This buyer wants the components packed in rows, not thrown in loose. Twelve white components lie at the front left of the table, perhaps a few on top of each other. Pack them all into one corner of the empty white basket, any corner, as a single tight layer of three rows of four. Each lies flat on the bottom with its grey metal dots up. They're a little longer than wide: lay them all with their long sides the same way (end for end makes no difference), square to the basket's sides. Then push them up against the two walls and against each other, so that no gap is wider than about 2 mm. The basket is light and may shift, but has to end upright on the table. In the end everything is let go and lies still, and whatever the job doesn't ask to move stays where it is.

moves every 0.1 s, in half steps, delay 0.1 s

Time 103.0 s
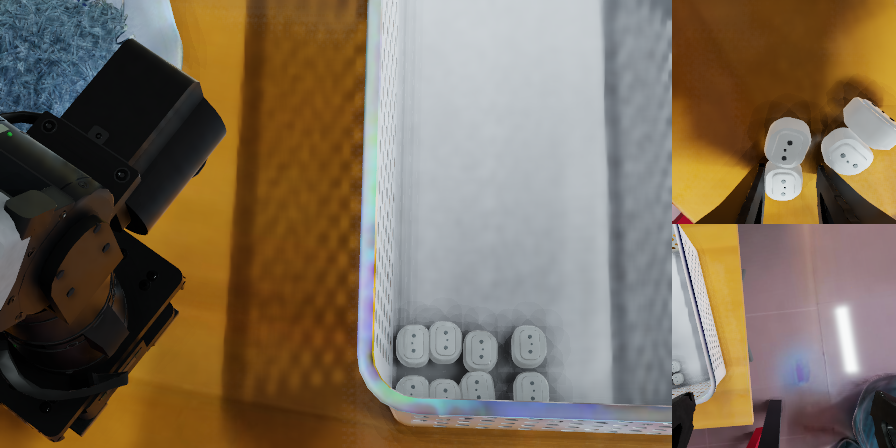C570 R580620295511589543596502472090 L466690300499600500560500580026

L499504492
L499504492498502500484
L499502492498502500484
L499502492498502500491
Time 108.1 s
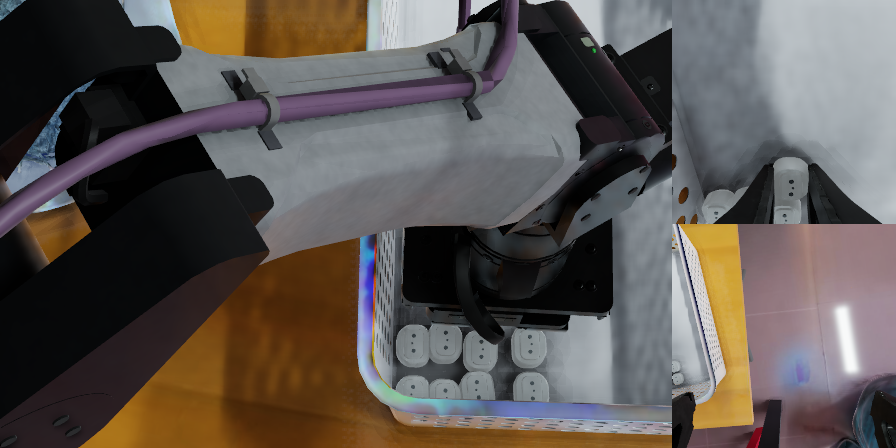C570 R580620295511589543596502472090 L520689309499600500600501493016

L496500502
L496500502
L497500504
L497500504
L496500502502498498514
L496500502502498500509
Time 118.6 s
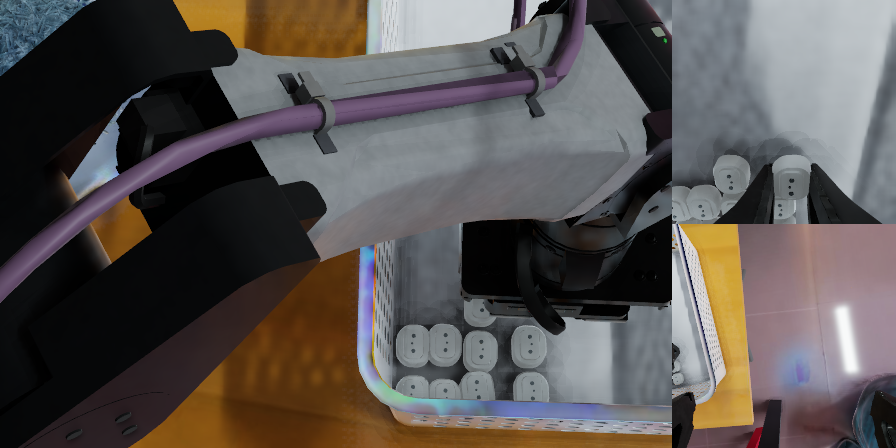C570 R580620295511589543596502472090 L527688310501600501600499494016

L482516502
L476512503
L470506506
L469500508
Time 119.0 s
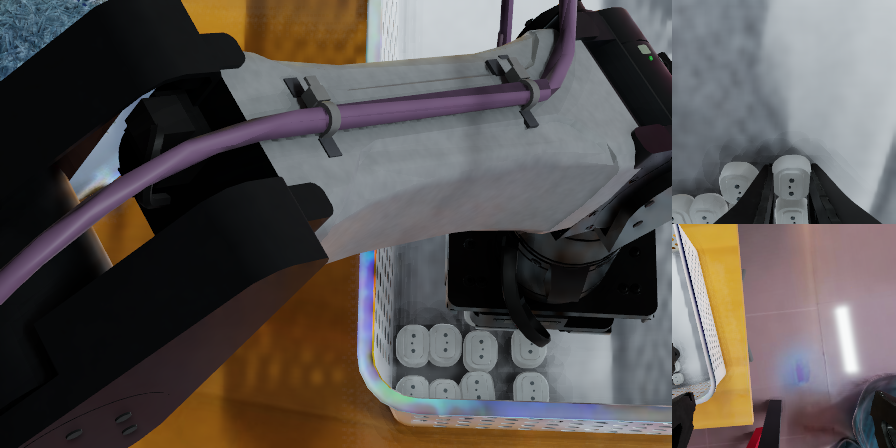C570 R580620295511589543596502472090 L525690309500600500600500494016

L463498509
L465498508
L467498506
L475498507
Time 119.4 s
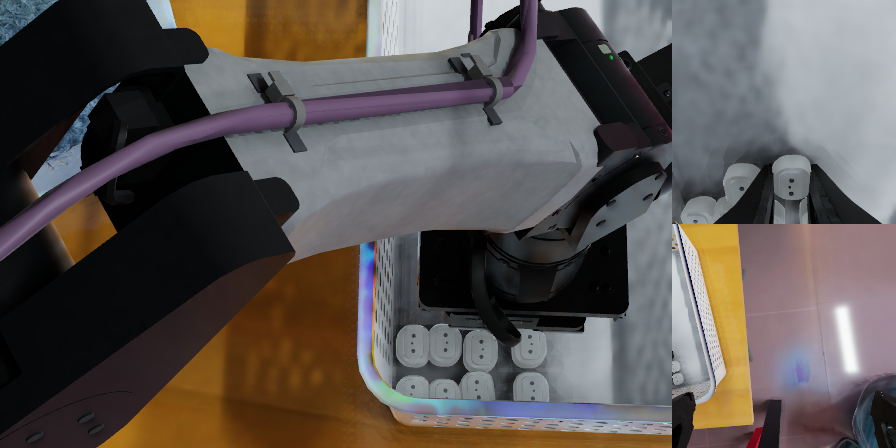C570 R580620295511589543596502472090 L522690309500600500600500495016

L481498506
L485498506
L487498506
L487498506
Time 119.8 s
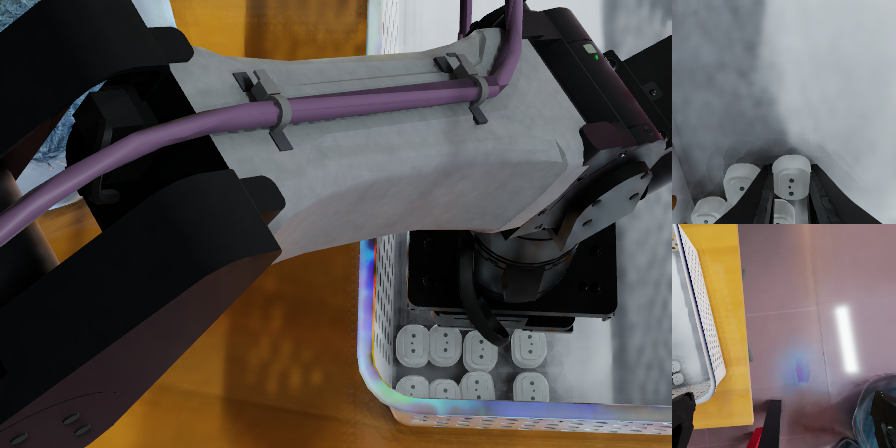C570 R580620295511589543596502472090 L521690309500600500600500495016

L489498505
L493498505502500502514
L497498504502500502509
L499498504502500500506
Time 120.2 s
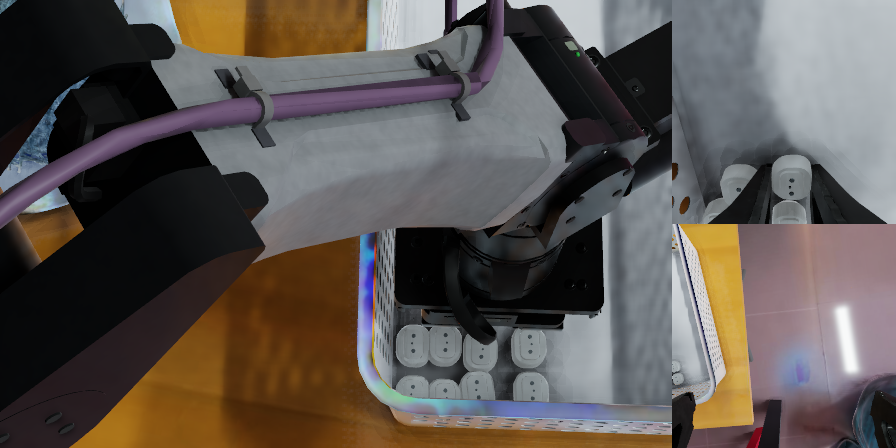C570 R580620295511589543596502472090 L519690310501600500600499495023

hold
hold
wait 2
L498482502500502502500
L496466502
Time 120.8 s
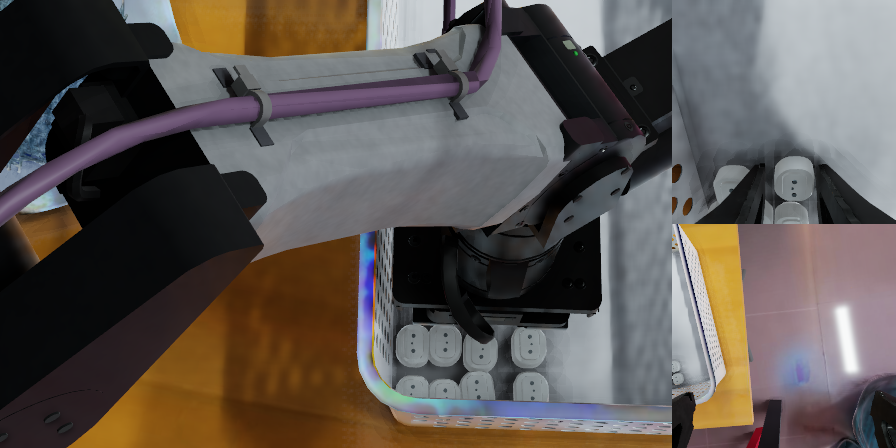C570 R580620295511589543596502472090 L519690310500600500600500495026

L492426501497508504500
L494388503495512507500
L501352508496520502500
L499338506496524502500
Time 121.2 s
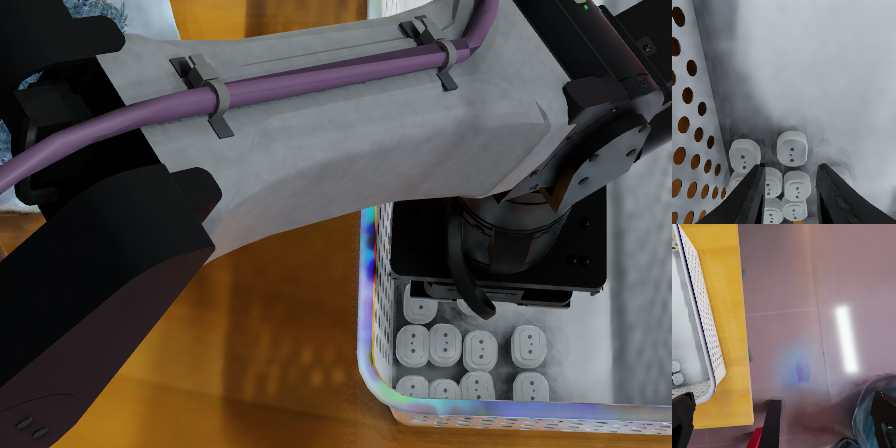C570 R580620295511589543596502472090 L519681311499600500600501492026

L471362497497534504500
L447390493495540505500
L403440484495562507500
L379470485499582504500
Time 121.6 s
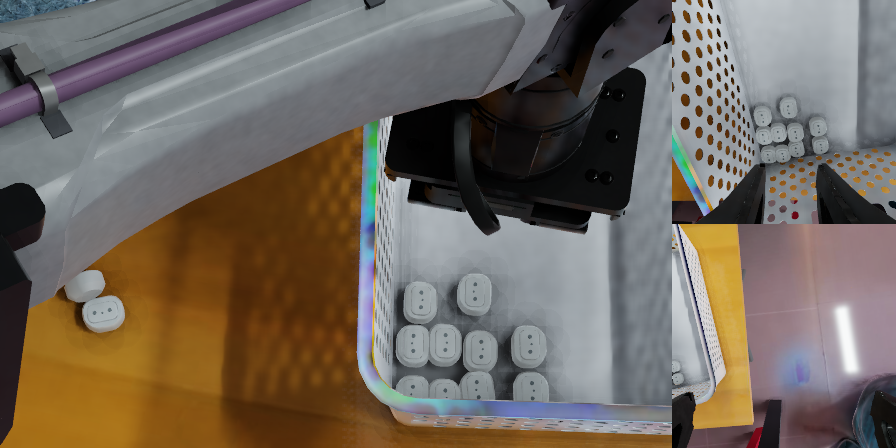C570 R580620295511589543596502472090 L517660314502600502597499477026

L358498479499594504500
L357510481498598502500
L368528490502602498500
L377542497503606496500
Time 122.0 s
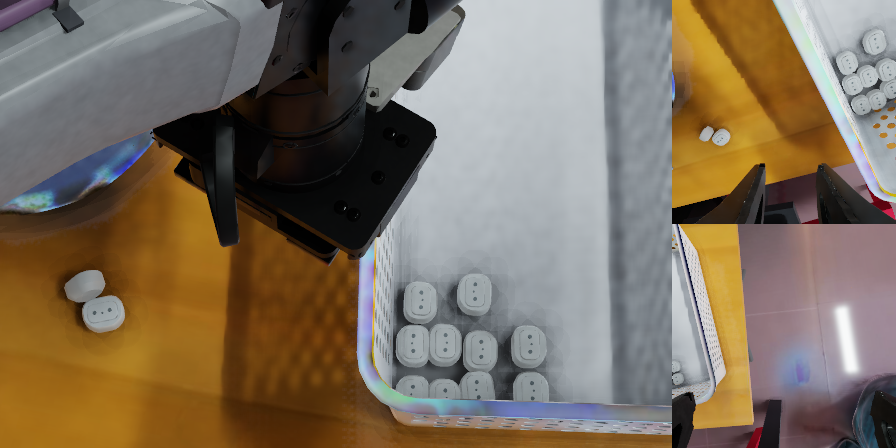C570 R580620295511589543596502472090 L492659311499600500582501442026

L392570503505606495500
L406588510507606495500
L429598513507594493500
L447598515507584493500
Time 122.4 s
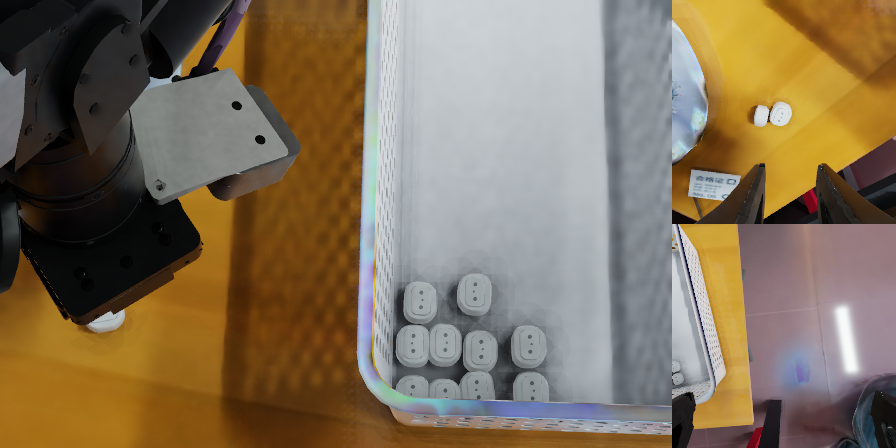C570 R580620295511589543596502472089 L469671307497600498550500413026

L474572517507562491500
L488550516505544491500
L504524520505528491500
L510512515503516494500
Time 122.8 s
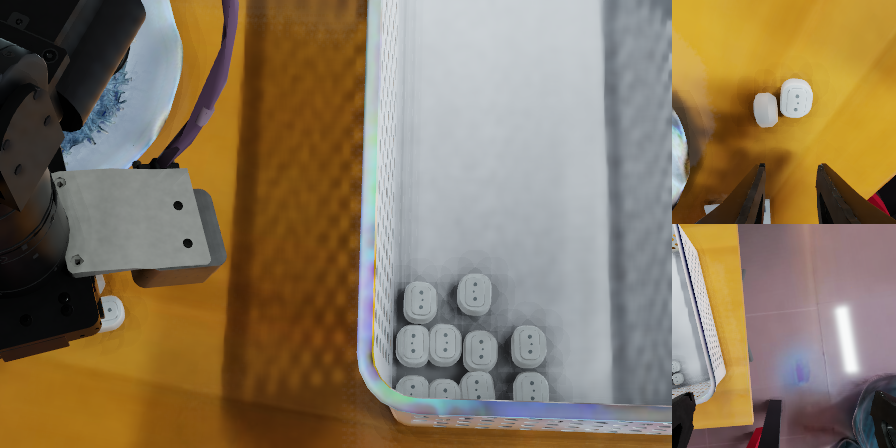C570 R580620295511589543596502472089 L461682307497600499524500403026

L513506508501510494500
L513506504500504496500
L510506501
L510506501
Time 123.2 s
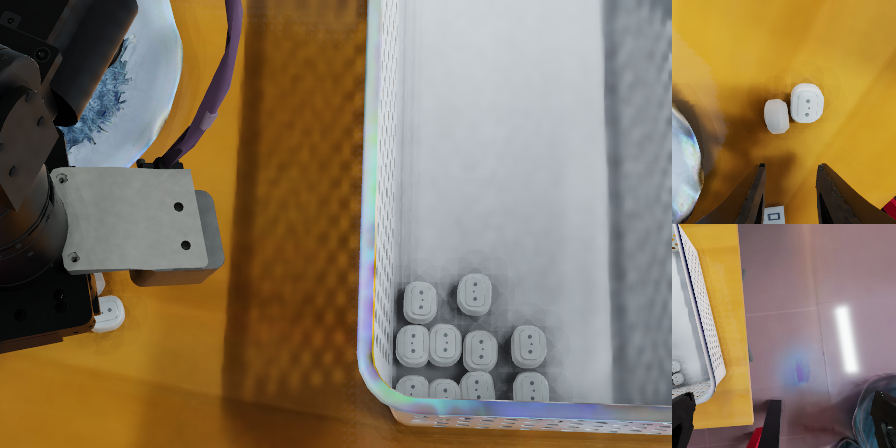C570 R580620295511589543596502472089 L461683308498600502520502402026

L510506499
L510504499
L508502499
L506500499
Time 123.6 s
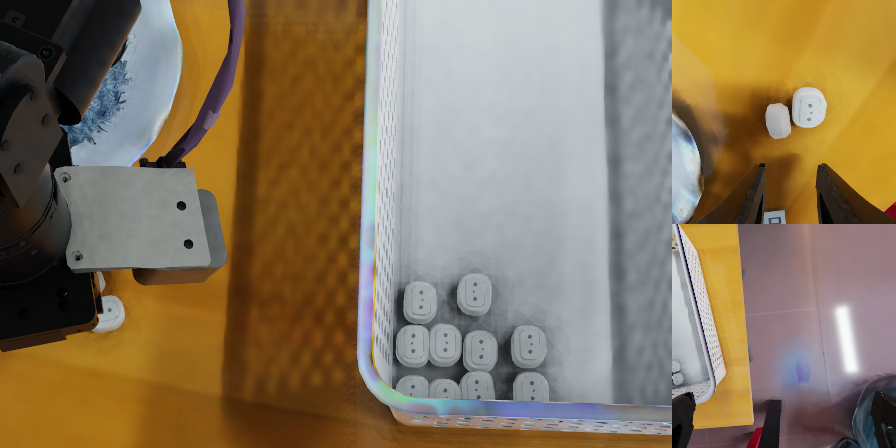C570 R580620295511589543596502472089 L461683308498600501520501402026

L504498500
hold
hold
hold
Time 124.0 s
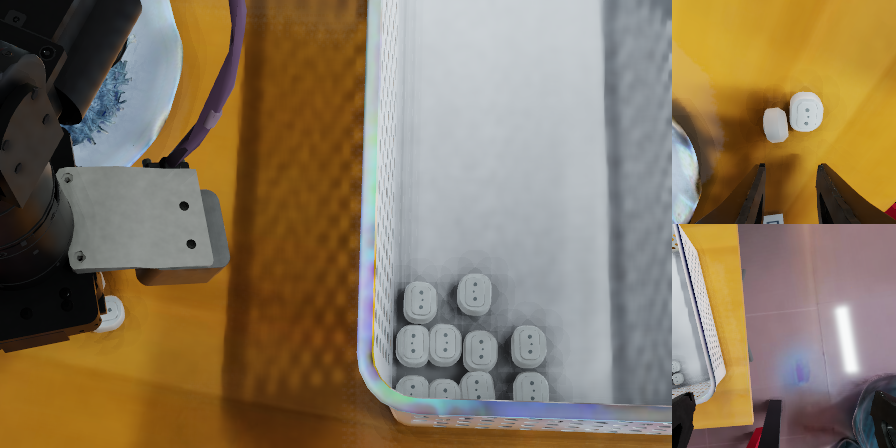C570 R580620295511589543596502472089 L462684308499600500520501402026

hold
L500498500500488502500
L500496502498474502500
L502494502497442506500
L502492502495414511500
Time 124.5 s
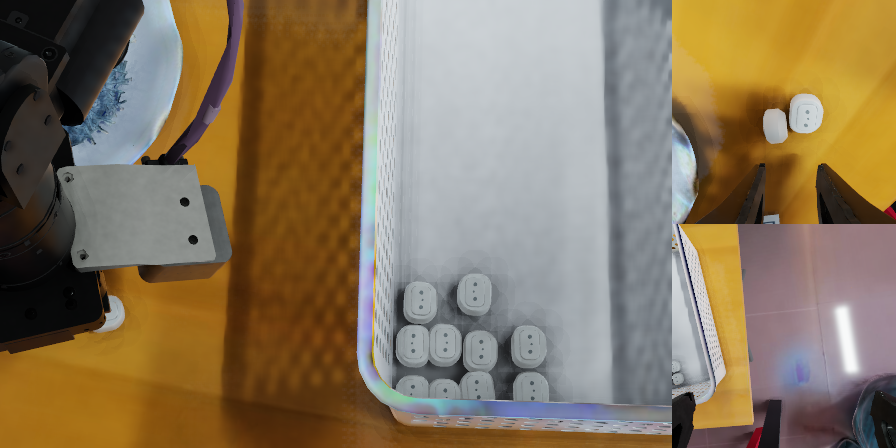C570 R580620295511589543596502472089 L462684308499600500526500403026

L504488503494398513514
L500488504494390515514
L499490504492388513508
L498492502490386513500
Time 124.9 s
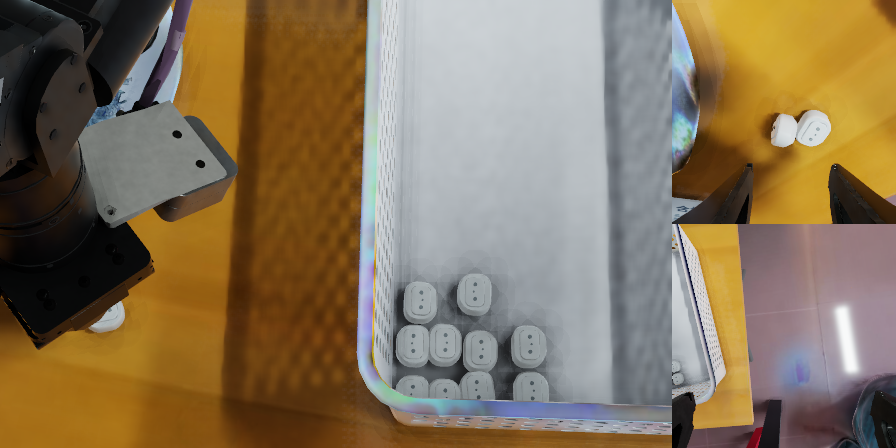C570 R580620295511589543596502472089 L464683309497600495565499424039

L500494502487386512500
L504494501487386510500
L502494502487386508500
L502496502485386506500
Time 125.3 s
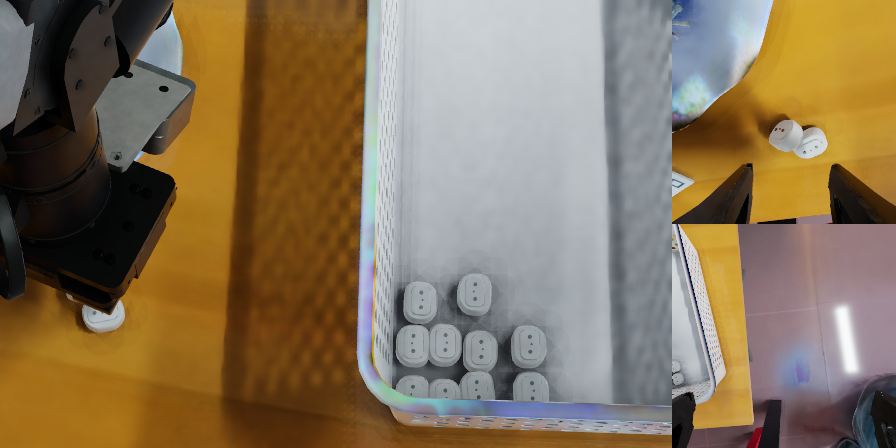C570 R580620295511589543596502472089 L465683311497599488594499466039

L500496502485396506500
L500498502484404504500
L498498500488428503500
L496498499492448503500
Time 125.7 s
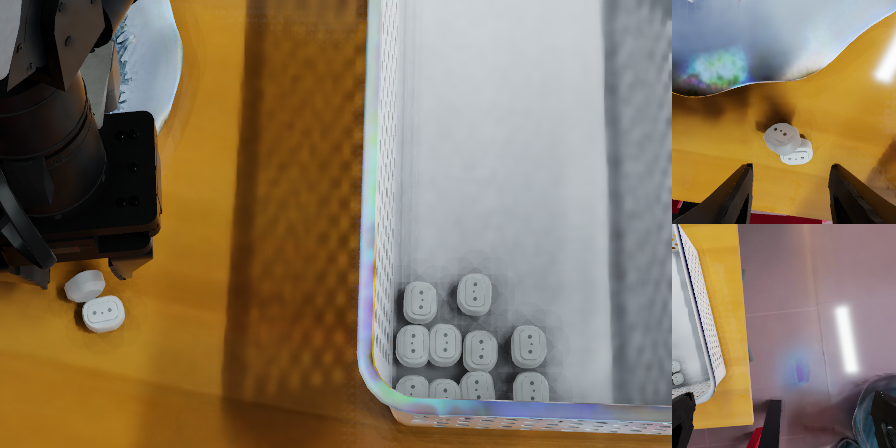C570 R580620295511589543596502472089 L465683312504598482599499513039

L496498499494470503500
L494498499497482504500
L492498499497488504500
L492498499497492504500
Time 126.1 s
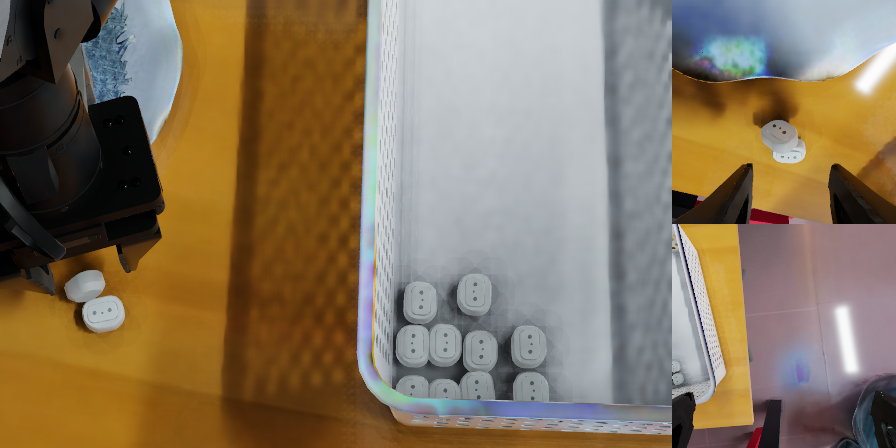C570 R580620295511589543596502472089 L466683312507598481596499528039

L492498499497494504500
L492498499499496504500
L494498499
L494498499
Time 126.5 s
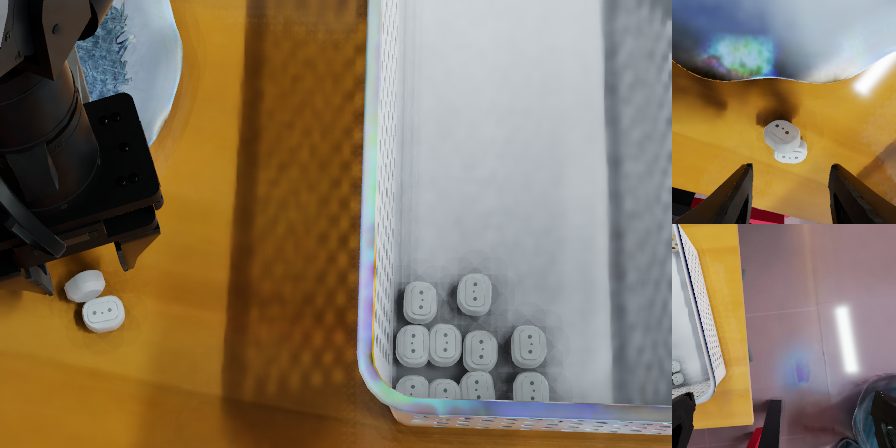C570 R580620295511589543596502472089 L465683311507598480595500530039

L496498499
hold
hold
hold
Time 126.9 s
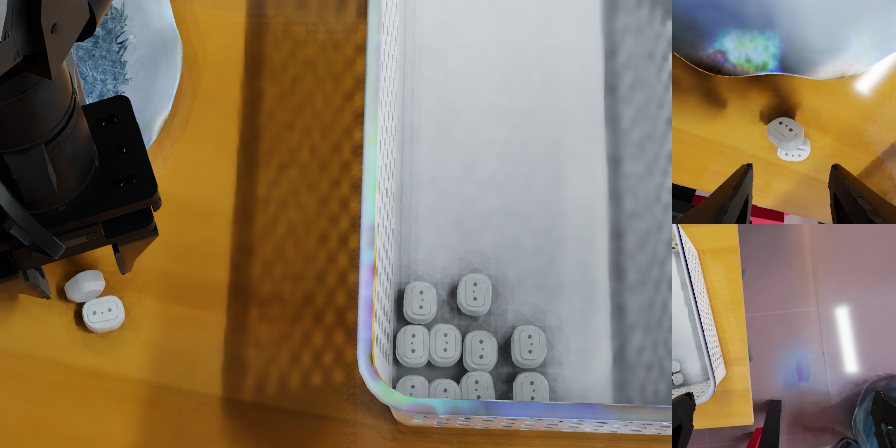C570 R580620295511589543596502472089 L465683311506598480595500531039

hold
L499510504502504500500
L497520506502506500500
L499528506502506498500
L499534504
L500536500
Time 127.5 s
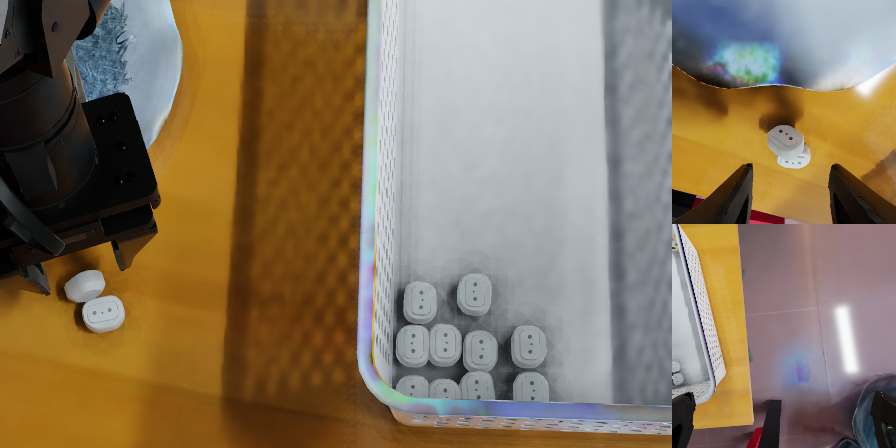C570 R580620295511589543596502472089 L465684312506598480595500531039

L500536496
L500534498
L500532496
L500526496
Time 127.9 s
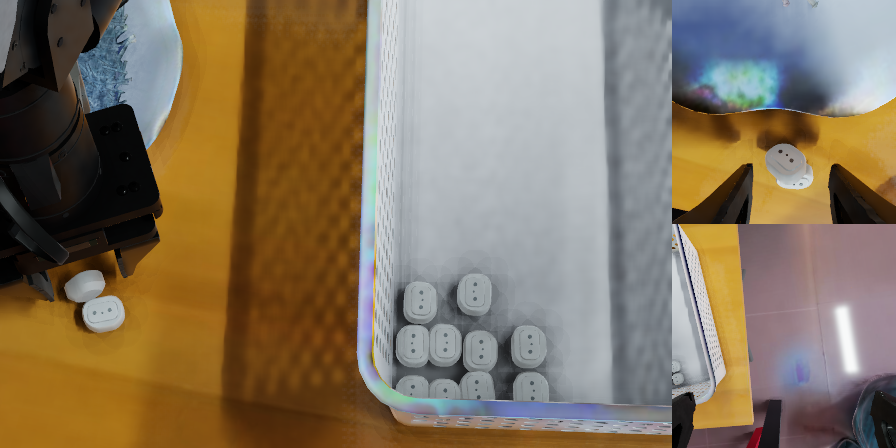C570 R580620295511589543596502472089 L465687312506598480595500530039

L499518494498504500500
L499514494
L499512494
L499510494500504500475
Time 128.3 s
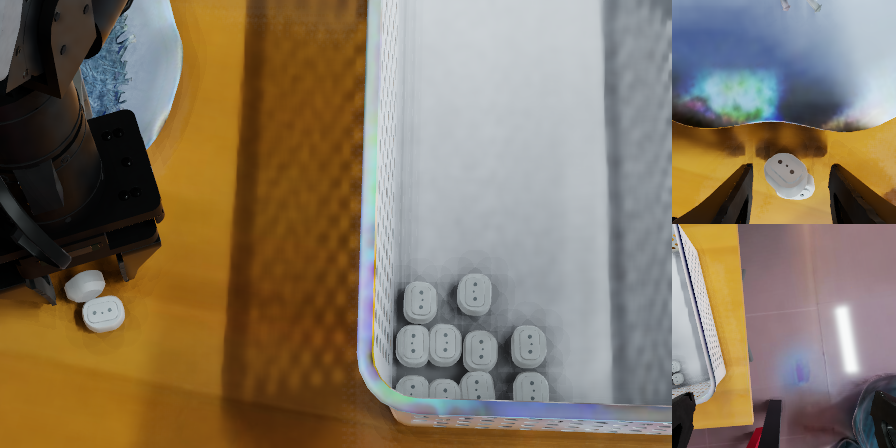C570 R580620295511589543596502472089 L465689312506598480595500530039

L499510494500504500475
L499510494500504500486
L499508494
L499508494
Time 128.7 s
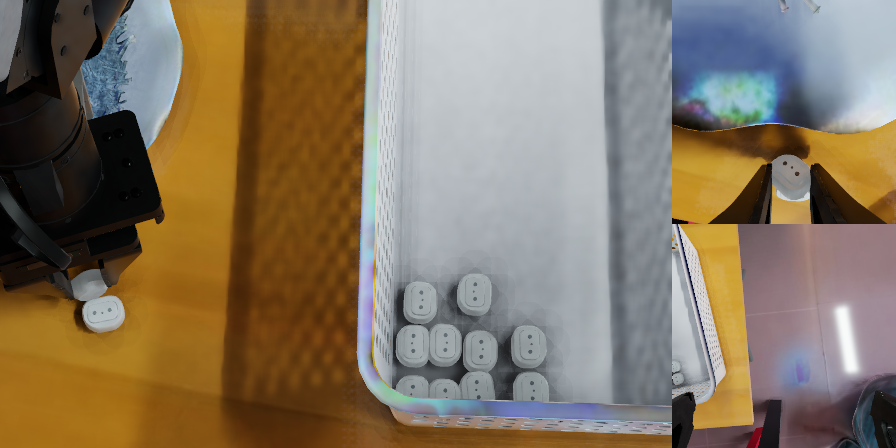C570 R580620295511589543596502472089 L465689312506598480596500529019

L499508494
L497488492500502502506
L495470489
L497456488505502505500
L501444488511502505500
L508450497531504510500
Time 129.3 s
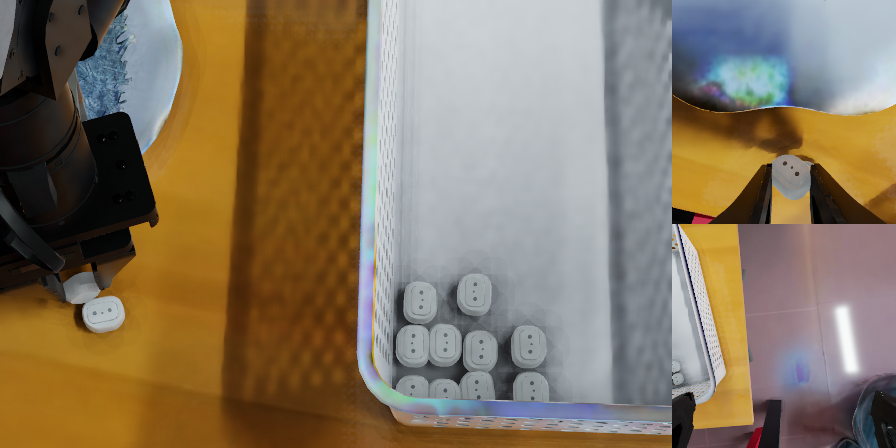C570 R580620295511589543596502472089 L464687311505598481596501529019

L511462505550504514500
L512478497561504517500
L512488497569502518500
L514490500574500515500
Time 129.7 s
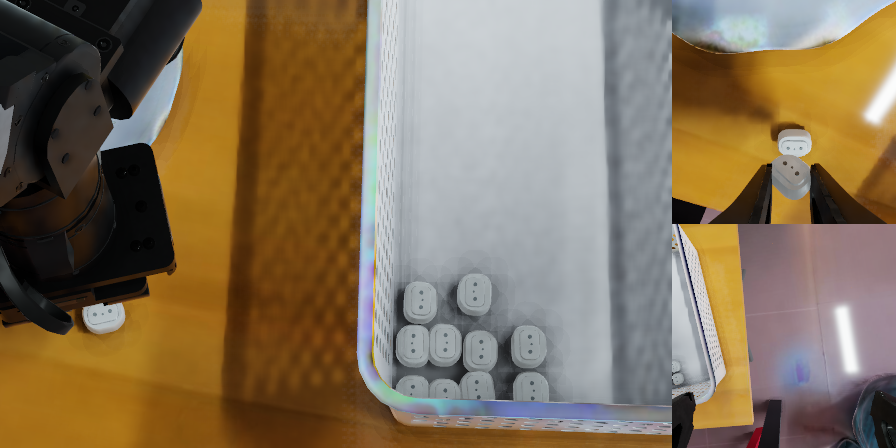C570 R580620295511589543596502472089 L466682307496600506598502520019

L517486506578498511500
L517482508581496506500
L519478510583496502500
L521480507580498498500
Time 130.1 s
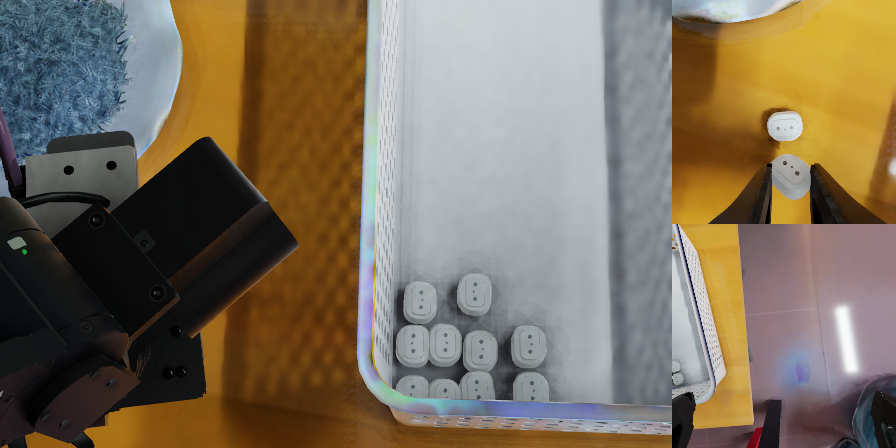C570 R580620295511589543596502472089 L469682302492593535599504511019

L521480507580498494500
L522484511569496489500
L520486514559496487500
L518498514549494486500
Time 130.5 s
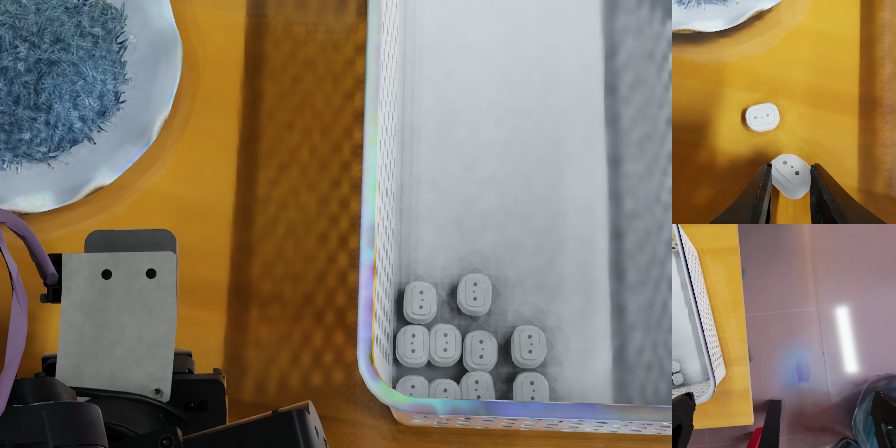C570 R580620295511589543596502472089 L472683299494577563600505503019

L518506512540496485500
L515518510533498486500
L511520511529498486500
L511516511521498487500
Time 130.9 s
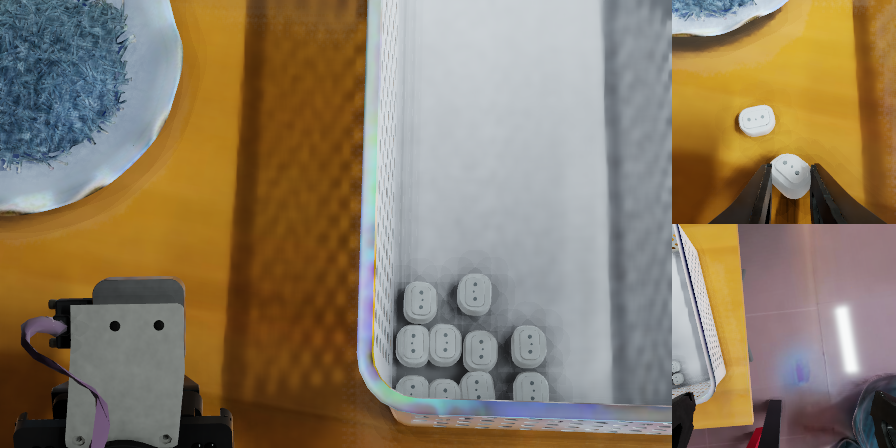C570 R580620295511589543596502472089 L473687299494566575600506503019

L511512509515498488500
L508508503507498489500
L506508499501498492500
L503508496497500494500
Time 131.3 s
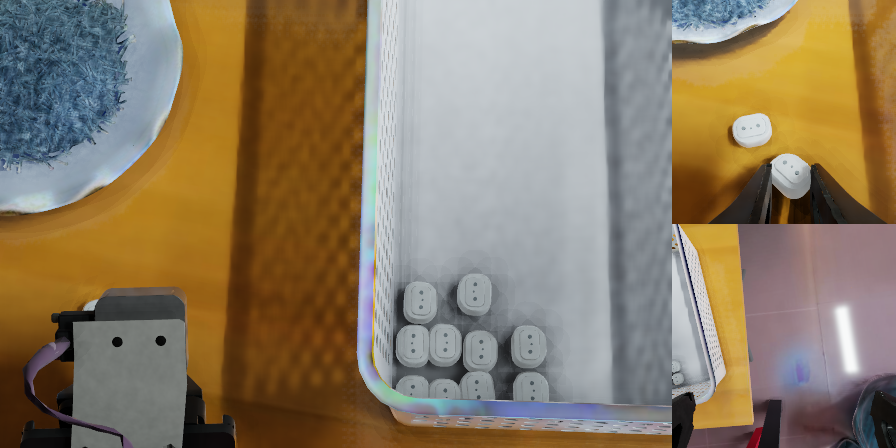C570 R580620295511589543596502472089 L473688301495559581600504504019

L503508494495500495500
L501508494495500495514
L501508494495500495514
L501506494498500496510
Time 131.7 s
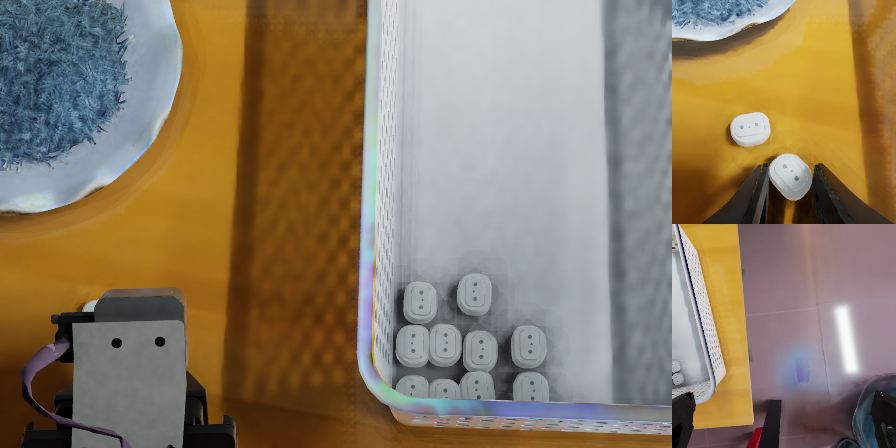C570 R580620295511589543596502472089 L473689301495560580600503504027

L504500498
L504498500
hold
hold
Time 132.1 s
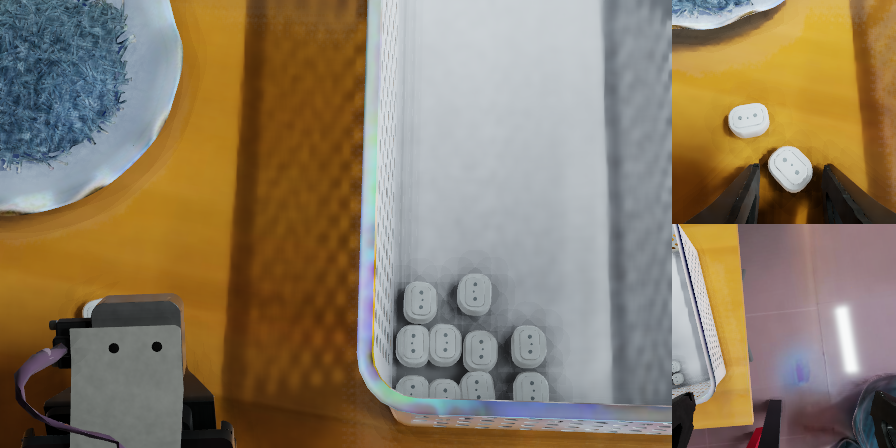C570 R580620295511589543596502472089 L473689300496561579600501504032

hold
hold
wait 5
L495484493500498502500
L488472485499498506500
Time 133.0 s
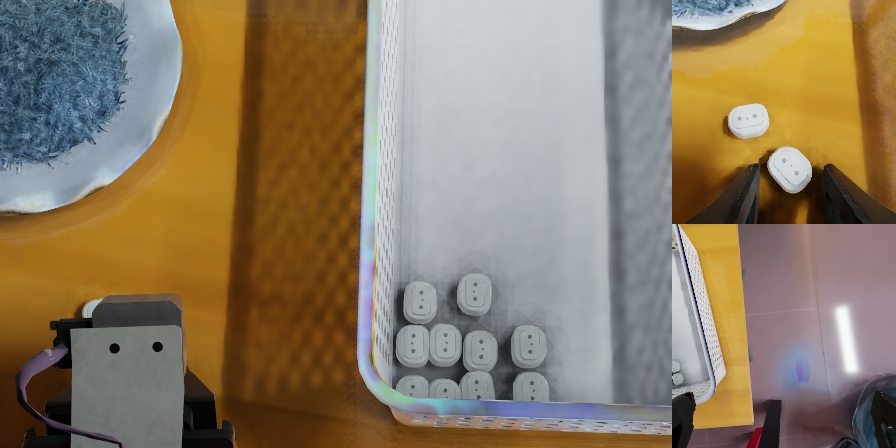C570 R580620295511589543596502472089 L473689300496560580600501504032

L488468483495496505500
L486470486490492503500
L480484486474480503500
L482492486460470503500
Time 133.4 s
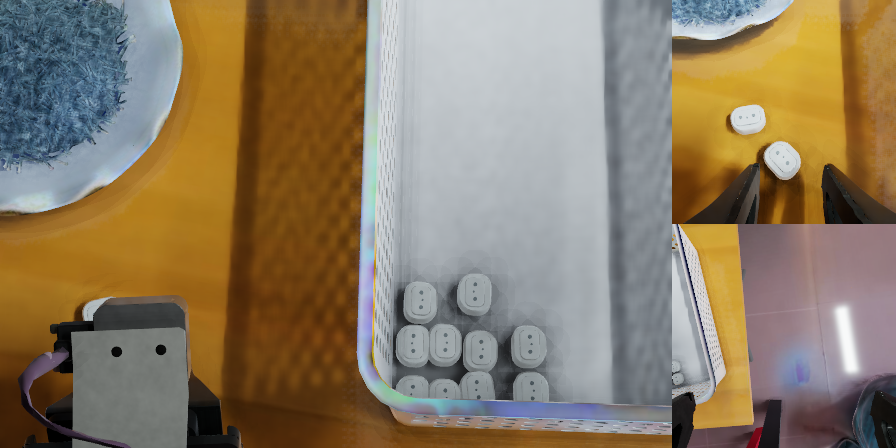C570 R580620295511589543596502472089 L474685298496562578600501505032

L484496488447460498500
L484496486441456495500
L486498484438456490500
L488500481436456486500
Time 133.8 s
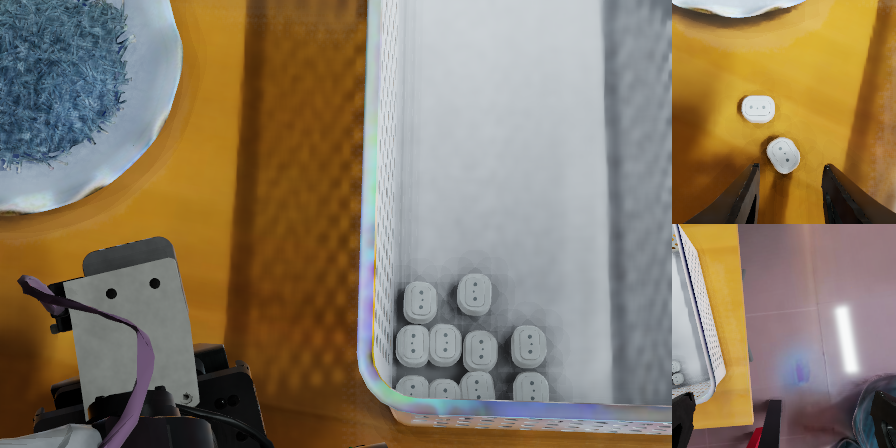C570 R580620295511589543596502472089 L474683299484578560596499527032

L494502481437458480500
L498500480439458475500
L502502480442460469500
L506502483443460465500
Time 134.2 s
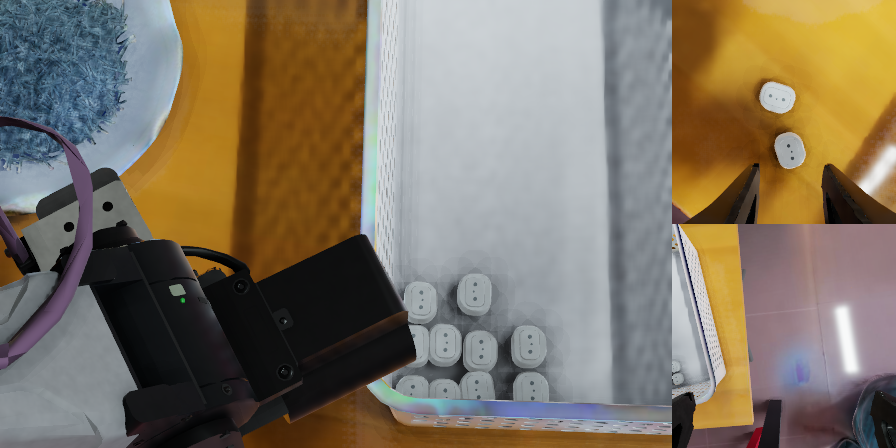C570 R580620295511589543596502472089 L473682300482593532585499552032

L506504485449464466500
L509504489455466465500
L509504489466476472500
L507502491475484479500
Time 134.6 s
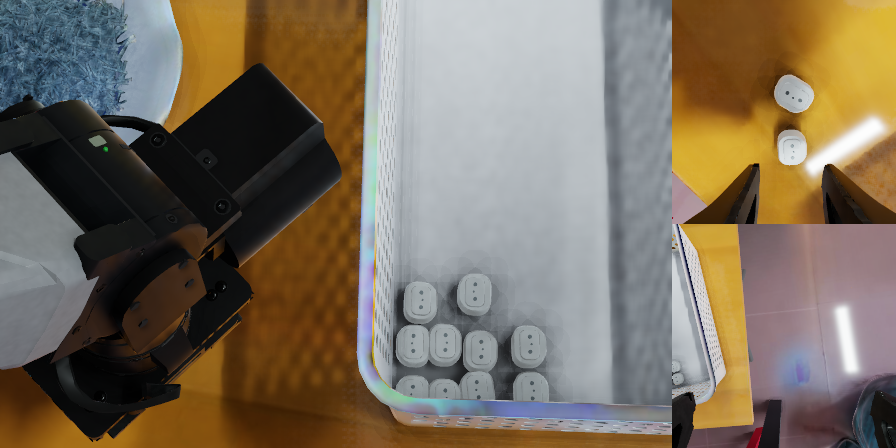C570 R580620295511589543596502472089 L472683301492599508571500571032

L509500491484494488500
L507498493491498491500
L505496495495502495500
L503496496495502495500
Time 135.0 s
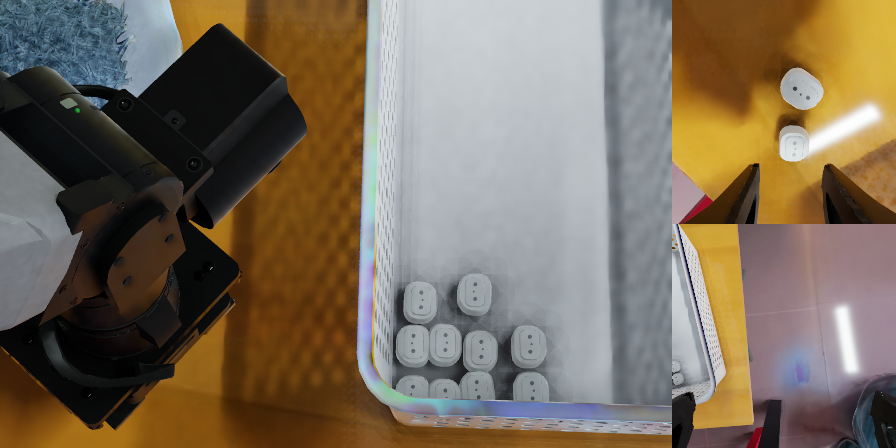C570 R580620295511589543596502472089 L473684300498600501567501574032

L501496496
L502496498
L502496498
L502496498
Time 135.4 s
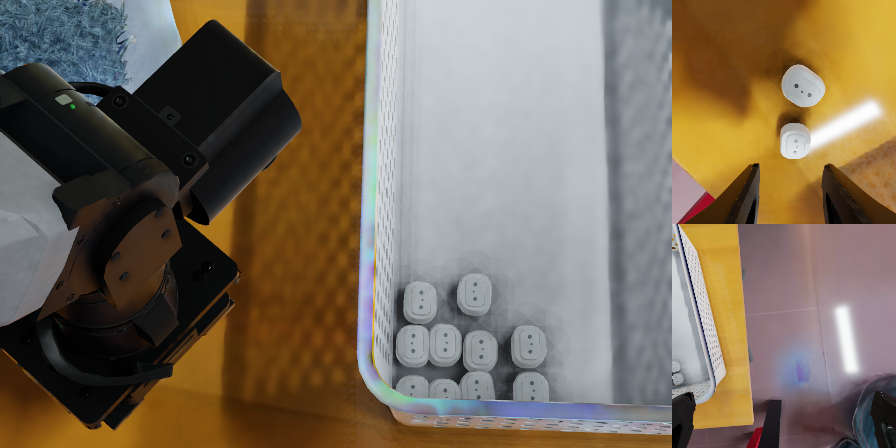C570 R580620295511589543596502472089 L473684300499600500567501574032

L502496500
hold
hold
hold
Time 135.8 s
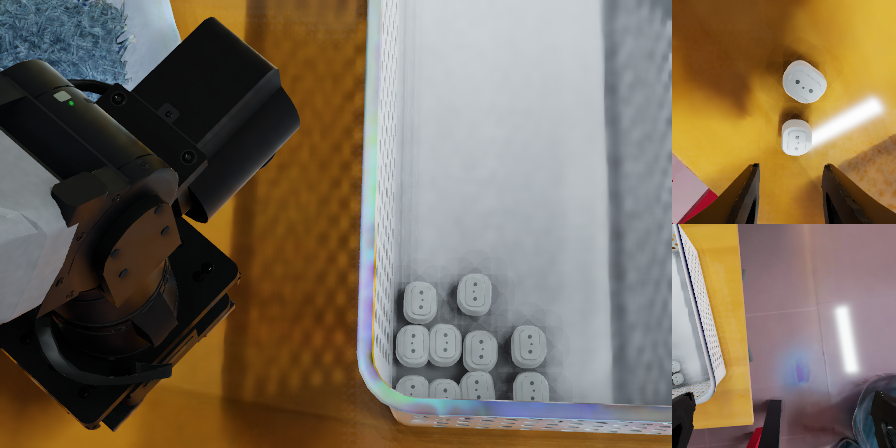C570 R580620295511589543596502472089 L473684299500600499567501574032

hold
hold
hold
hold
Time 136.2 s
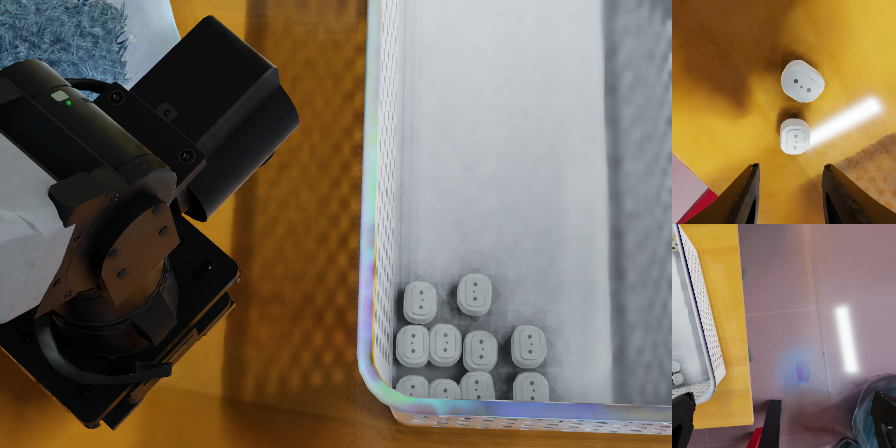C570 R580620295511589543596502472089 L473683300500600499567501574032

L501510508502502500500
L500520516504506500500
L500528516502506500500
L499534510
L498538502
L496538497
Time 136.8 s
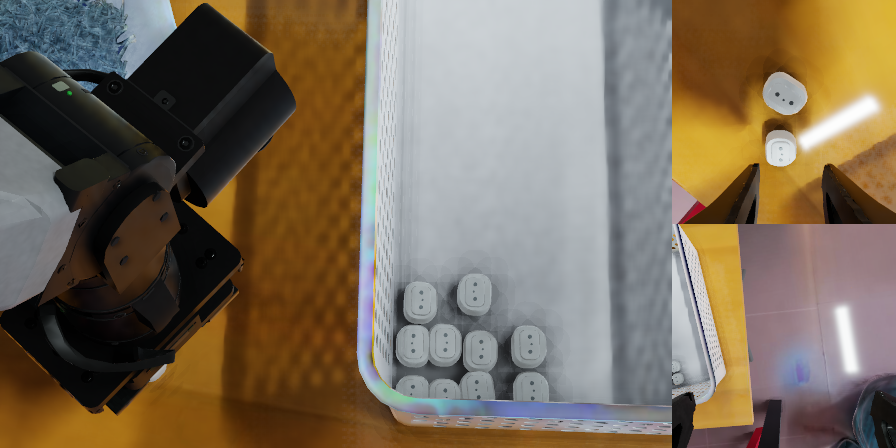C570 R580620295511589543596502472089 L474685302501600500569499573032

L495538495
L495538495
L495530495
L493524495
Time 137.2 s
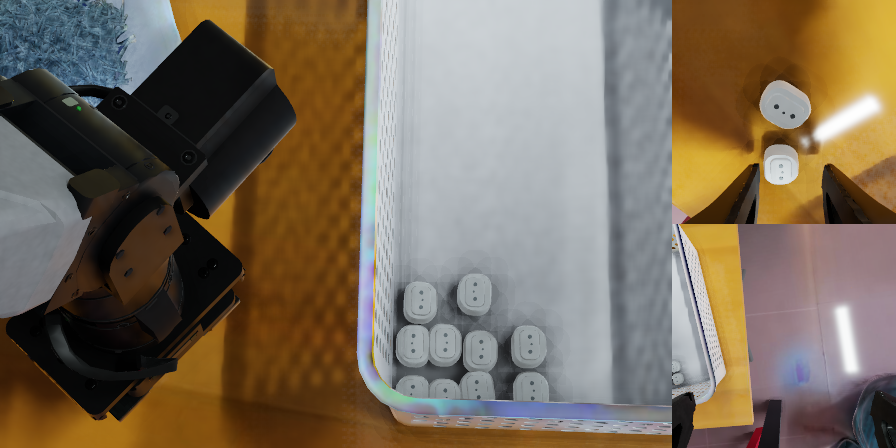C570 R580620295511589543596502472089 L474688302501600500569499572032

L493518495
L493516493
L493514491497500504478
L493514491497500504478
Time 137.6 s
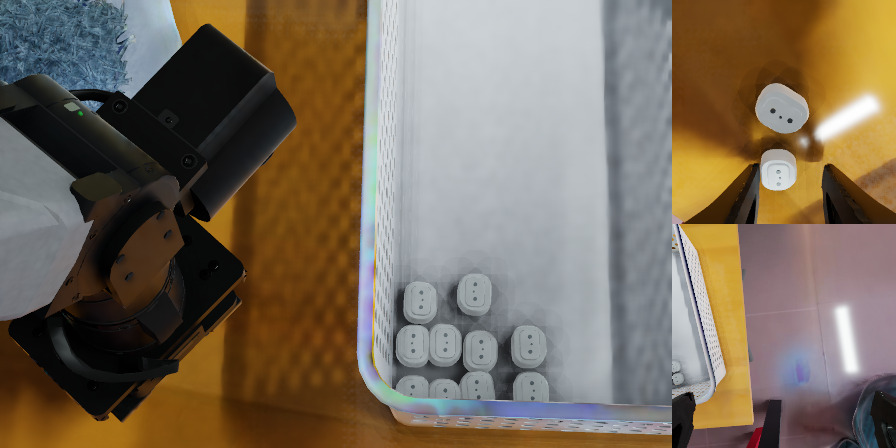C570 R580620295511589543596502472089 L474689302502600501569498572028

L493512493497500504487
L493512493497500504494
L493512493497500504494
L493512493497500504494
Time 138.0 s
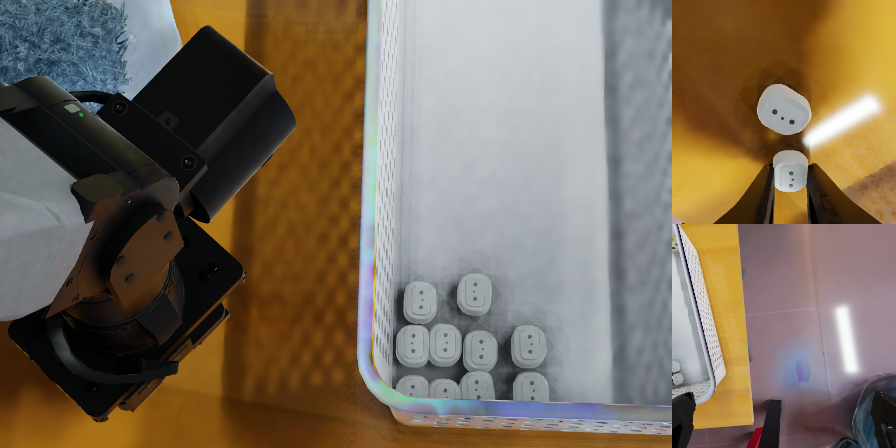C570 R580620295511589543596502472089 L474689302501600501569499572016

L491492489495500505504
L488472485495500507500
L498428482491516509500
L508386483491534509500
L542348499497552504500
L556338499498564502500
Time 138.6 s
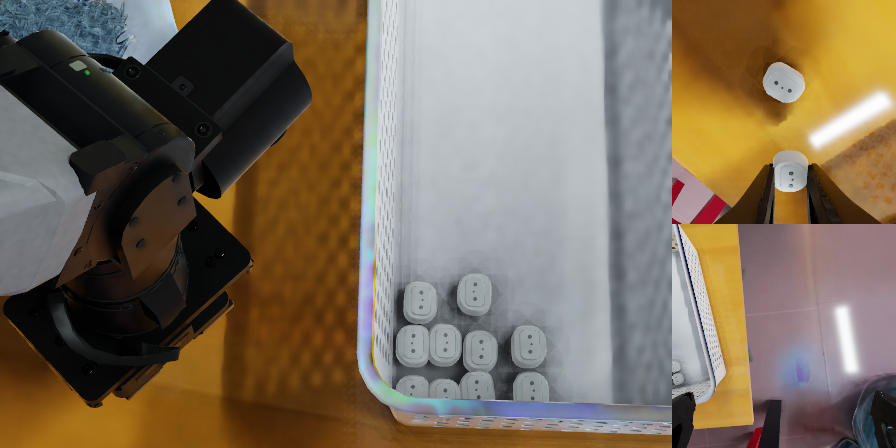C570 R580620295511589543596502472089 L476679302499600498575502567016

L587368501497572504500
L609402505495574507500
L634456506493574511500
L646484510495570509500
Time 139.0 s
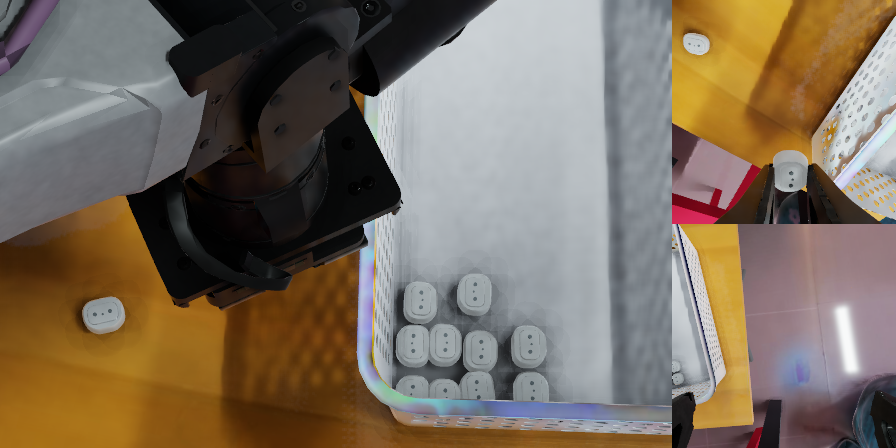C570 R580620295511589543596502472089 L495658306502600501593498536016

L643498513499562506500
L635502514499556504500
L600498512500542502500
L569496508500530502500
